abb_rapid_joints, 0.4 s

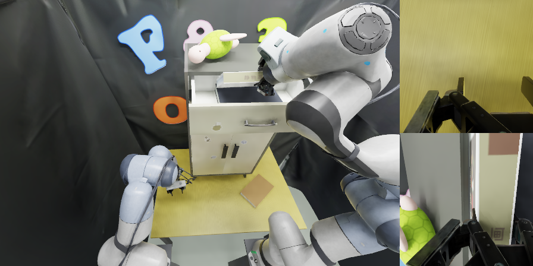R joints 96 -40 -26 -87 -65 86 -46, 451 -175 1045, 79 1 -62, -62 -1 -79, 38. L joints -15 38 3 -128 -19 145 -6, 405 205 136, -36 -7 -93, -20 98 0, 74. Camera -55 67 1309, 68 -4 -73, -6 -100 1
T_ROB_R: MoveAbsJ [95.9,-40.1,-26.3,-87.3,-64.8,86.1,-46.2], vmax, fine, tool0;
T_ROB_R: g_MoveTo 37.7;
T_ROB_L: MoveAbsJ [-14.9,38.3,3.2,-128.2,-18.7,145.5,-6.4], vmax, fine, tool0;
T_ROB_L: g_MoveTo 74.3;

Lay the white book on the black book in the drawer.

T_ROB_R: MoveAbsJ [95.7,-40.2,-25.9,-87.2,-64.8,85.6,-45.6], vmax, fine, tool0;
T_ROB_R: g_MoveTo 0.0;
T_ROB_L: g_MoveTo 73.7;
